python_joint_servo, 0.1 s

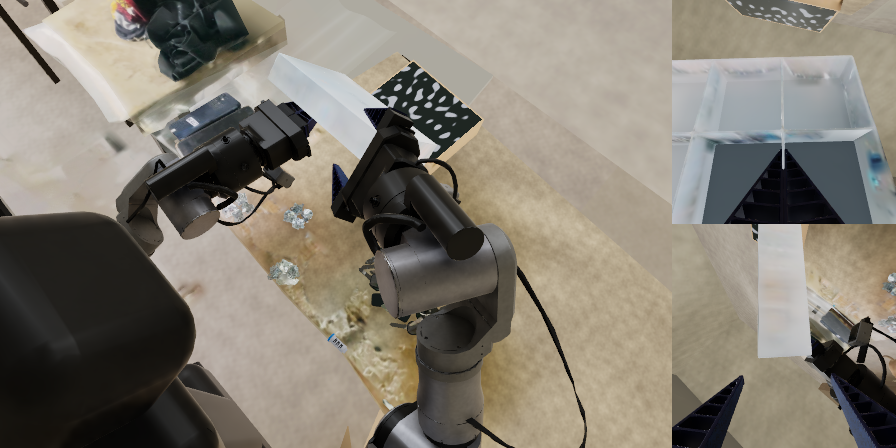R joints -60 -31 11 -110 -70 83 35, 437 51 307, 37 73 -58, -76 -13 -64, 86. L joints 0 1 -6 -129 -4 33 -107, 499 175 207, 99 -8 -11, 5 97 -24, 2. Camera 173 -202 958, 24 26 -94, 74 -67 0
right.servo_j([-1.053, -0.534, 0.197, -1.926, -1.218, 1.447, 0.609])
right.gripper.move(0.086)
left.servo_j([-0.001, 0.013, -0.105, -2.248, -0.063, 0.573, -1.866])
left.gripper.move(0.002)

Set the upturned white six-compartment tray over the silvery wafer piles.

right.servo_j([-1.059, -0.522, 0.217, -1.904, -1.202, 1.429, 0.602])
right.gripper.move(0.085)
left.gripper.move(0.000)
